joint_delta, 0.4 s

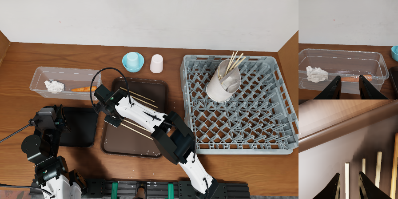R joints 53 130 105 -53 -2 -13, 295 131 46, 7 17 -98, 91 -41 0, 18. L joints 30 33 10 17 28 2, 271 323 217, 99 6 -9, 6 -100 0, 19. Camera 8 -4 869, 43 -2 -90, 2 -100 3

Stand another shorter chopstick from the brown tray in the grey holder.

R506508509494510508501 L500500500500500500501
